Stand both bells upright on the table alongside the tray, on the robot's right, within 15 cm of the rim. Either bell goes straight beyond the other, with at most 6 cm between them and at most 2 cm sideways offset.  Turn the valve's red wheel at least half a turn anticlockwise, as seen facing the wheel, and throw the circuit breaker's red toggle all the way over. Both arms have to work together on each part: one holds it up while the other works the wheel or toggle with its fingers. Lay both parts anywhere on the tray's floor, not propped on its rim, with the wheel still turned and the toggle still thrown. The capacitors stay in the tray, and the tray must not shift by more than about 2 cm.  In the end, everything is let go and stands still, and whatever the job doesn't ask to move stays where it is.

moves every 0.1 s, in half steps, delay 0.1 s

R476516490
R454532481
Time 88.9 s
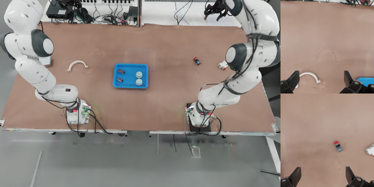C569 R632681464497600498600503495084e631626346 L378686485505599512600495504084e369628358

R438542475
R425548465
R421546457
R421544451
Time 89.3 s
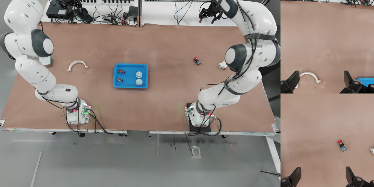C569 R623689463497600497600503496084e630626344 L378686485505599512600495504084e369628358

R441530457
R443530455
R441534457
R431540455504502498500
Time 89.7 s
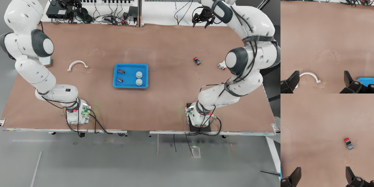C569 R613695458497600497600503496084e629625341 L378686485505599512600495504084e369628358

R443532461
R441534459
R441534459506504500500
R435540457506504500500
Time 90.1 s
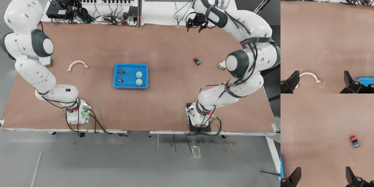C569 R604701454498600497600502497084e628624338 L378686485505599512600495504084e369628358

R449528463506504500500
R445530461
R441532461
R431538457
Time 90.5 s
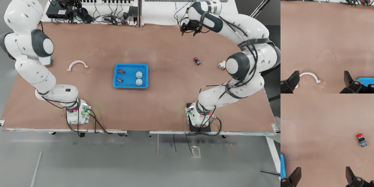C569 R595708450498600498600502498084e627624336 L378686485505599512600495504084e369628358

R445528463
R441530461
R441532461
R431536459
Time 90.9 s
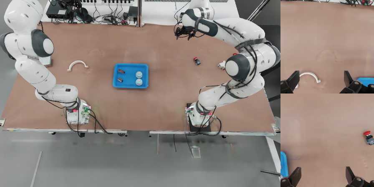C569 R586714446499600498600501498084e625624335 L378686485505599512600495504084e369628358

R445528465
R441530463
R439534465502504500500
R429540463
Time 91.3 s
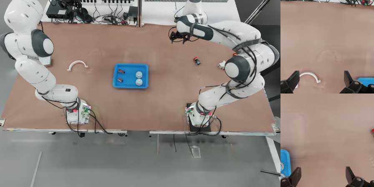C569 R577719442499600498600501498084e624624335 L378686485505599512600495504084e369628358

R444532471
R440536473
R438542475
R428548473
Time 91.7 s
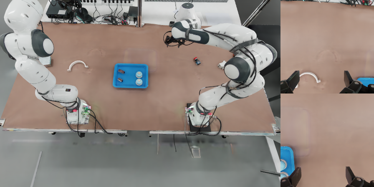C569 R568725437499600498600501498084e623624336 L378686485505599512600495504084e369628358

R442540479
R438542479
R438542479504502500500
R430548475
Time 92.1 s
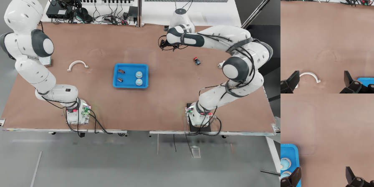C569 R559731433498600498600502498084e621625338 L378686485505599512600495504084e369628358

R444538481
R444542479
R442542481
R432548477
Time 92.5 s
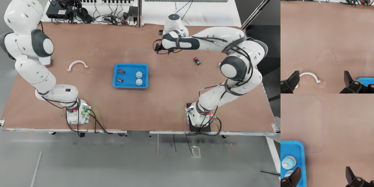C569 R549737429498600498600502498084e618626341 L378686485505599512600495504084e369628358

R446540483
R442542481
R438542483
R428546481
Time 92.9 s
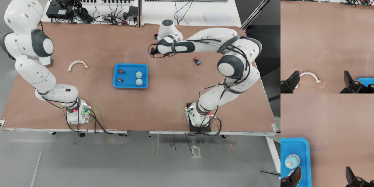C569 R541744424498600498600502498084e615627344 L378686485505599512600495504084e369628358

R440536487
R434536487502500498500
R430538489
R420542487
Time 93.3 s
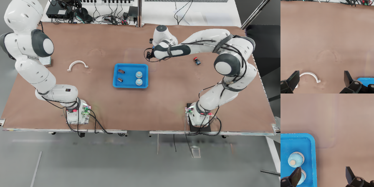C569 R533750420499600498600501499084e612629348 L378686485505599512600495504084e369628358

R434534491
R430538489
R426540489
R418546485
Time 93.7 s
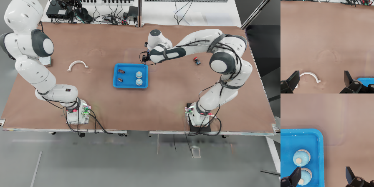C569 R524756416499600498600501499084e607632353 L378686485505599512600495504084e369628358

R432536489
R428540489
R428544489
R424546489504502498500
